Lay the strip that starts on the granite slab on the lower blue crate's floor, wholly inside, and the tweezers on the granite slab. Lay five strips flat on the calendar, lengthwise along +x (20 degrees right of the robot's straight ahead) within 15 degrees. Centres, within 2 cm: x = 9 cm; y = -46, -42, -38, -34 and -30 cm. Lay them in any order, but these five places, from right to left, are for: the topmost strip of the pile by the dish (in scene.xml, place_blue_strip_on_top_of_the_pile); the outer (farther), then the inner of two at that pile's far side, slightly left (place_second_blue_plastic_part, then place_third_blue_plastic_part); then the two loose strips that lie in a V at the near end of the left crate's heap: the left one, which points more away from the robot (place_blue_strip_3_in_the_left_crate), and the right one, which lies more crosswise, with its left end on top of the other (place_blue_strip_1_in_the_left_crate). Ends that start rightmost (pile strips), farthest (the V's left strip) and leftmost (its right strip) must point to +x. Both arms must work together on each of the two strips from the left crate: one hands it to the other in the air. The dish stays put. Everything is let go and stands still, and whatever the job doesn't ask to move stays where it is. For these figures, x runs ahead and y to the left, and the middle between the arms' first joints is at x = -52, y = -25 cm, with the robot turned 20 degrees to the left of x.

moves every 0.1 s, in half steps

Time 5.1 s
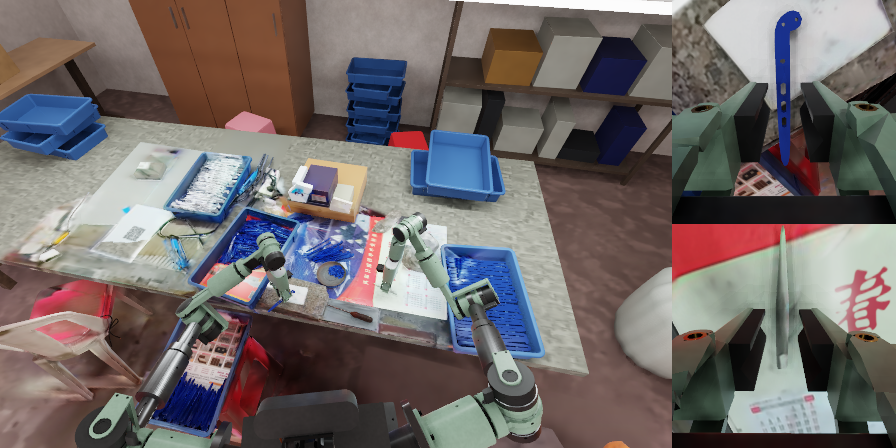C549 R539793419496600502545500589021e590751376 L440786405500600499569499427020e383732364

R500504500e489512491 L500504500
R500506500e486514491 L499506499
R499506499 L499506499
R500504500 L500504500
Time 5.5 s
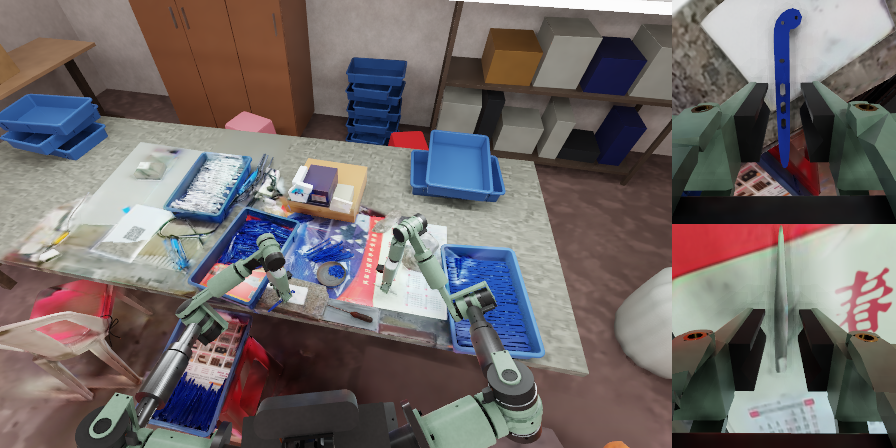C549 R539794419496600502546500589021e589753375 L440787405500600499569499427020e382732364

R500504500 L500504500
R500506500 L500504500
R500506500 L500506500
R500504500 L500506500
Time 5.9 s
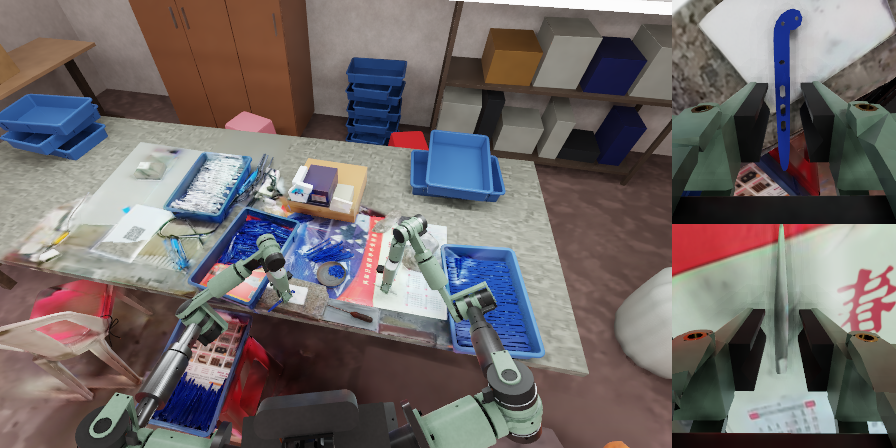C549 R539795419496600502546500589021e589753375 L440788405501600499569499428020e382733364

R500504500e489512491 L500504500
R500506500e488514489 L500506500
R499506499 L500506500
R499504499 L500504500
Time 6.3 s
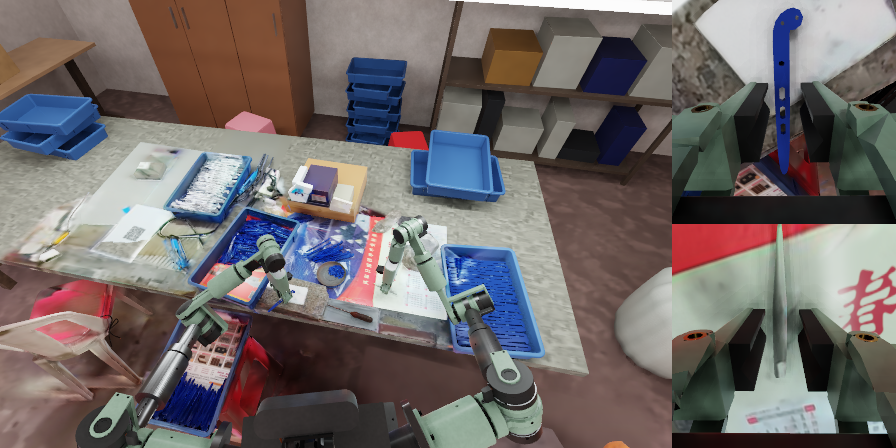C549 R539796419496600502546500589021e588755374 L440789405501600499569499428020e382733363

R499506499 L500504500
R500506500 L500506500
R500504500 L500506500
R500504500 L500504500
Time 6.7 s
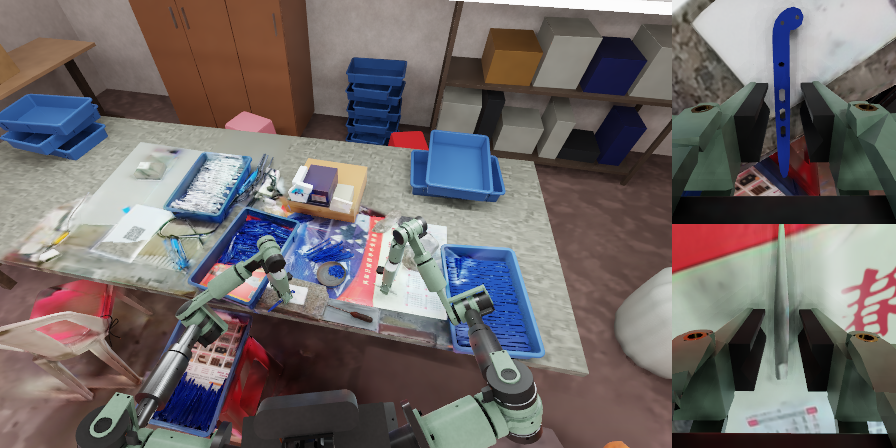C549 R539796419496600502545500589021e588755373 L440789405501600500569499428021e382734363

R500506500 L500504500
R500500500 L500500500
R500500500 L500500500
R500500500 L500500500
R500498500
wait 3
R500502500500500500479 L500500500500500500479
R501502499500500500479 L500500500500500500479
R503500500500500500490 L501500499500500500490
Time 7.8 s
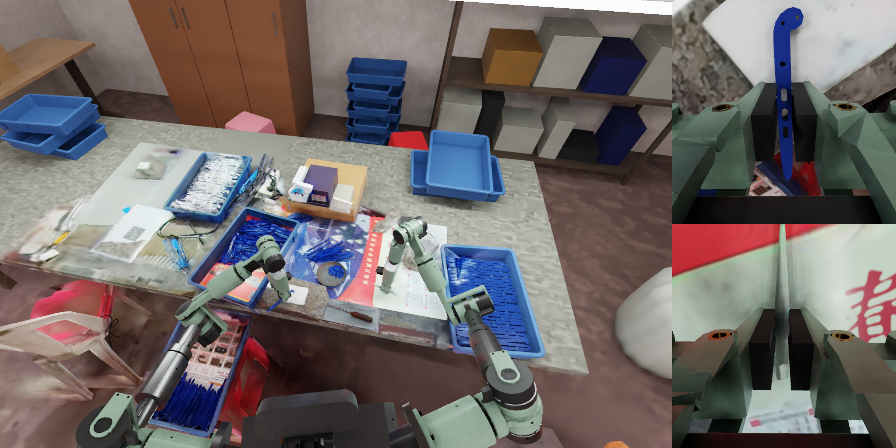C549 R539796418496600502545501589008e588755373 L439789406501600500569500428009e382734363

R504500502501500499493 L499500499500500500492
R500498500500500500493 L500500500500500500492
R500500500500500500493 L500502500500500500492
R500494500 L500494500
R500488500 L500488500
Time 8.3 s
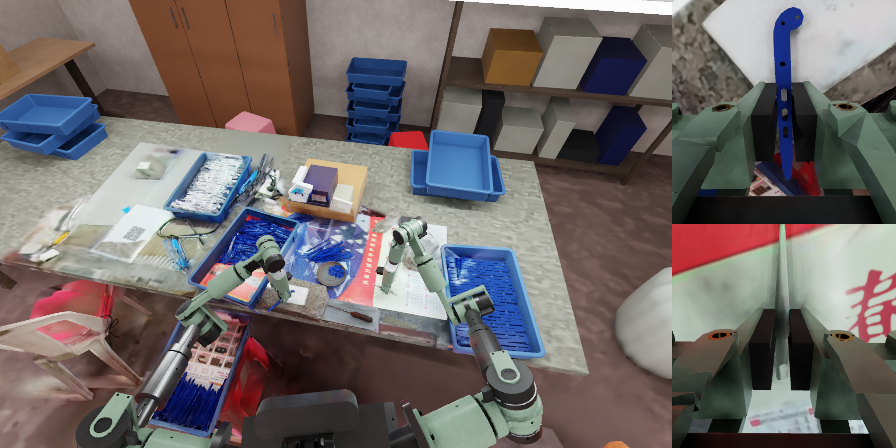C549 R539796418496600502545500589008e588755373 L439789405501600500569499428009e382734363

R500480500 L500480500
R500474500 L499474499
R500478500e484494503 L500476500
R500482500e483496502 L499482501
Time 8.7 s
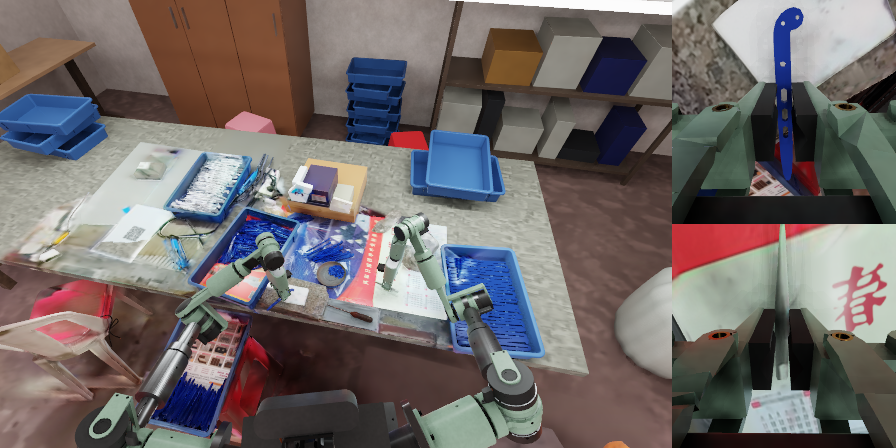C549 R540792419497600502546500589008e586754374 L439786405501600499569499428009e382732364

R499490501 L499490501
hold
hold
hold
R490492498500504500493 L495492497500492500492
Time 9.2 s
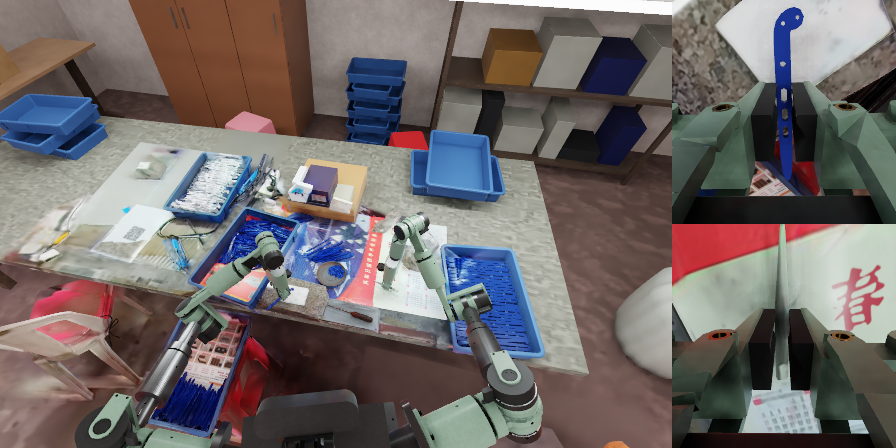C549 R539790418496600502546500589008e584753375 L439784405501600499570499429009e382731364

R480484496499508501493 L489486491500484500492
R458472492500514503493 L476474479500470500492
R440462490500522503493 L465462470500458500492
R419466484500530506493 L451462463499450501492
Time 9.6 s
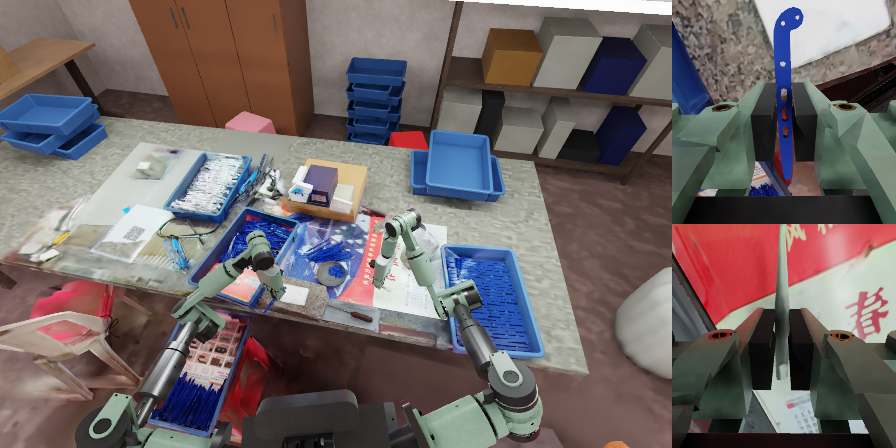C549 R529784416495600502559501581008e575751376 L434777400501600500587499450009e378732364

R403472482500538508493 L439466458499442501492
R396484480498542510493 L429480456500440500492
R392492479498544510493 L422492457500440500492
R391496477498546507493 L417500456499440501492
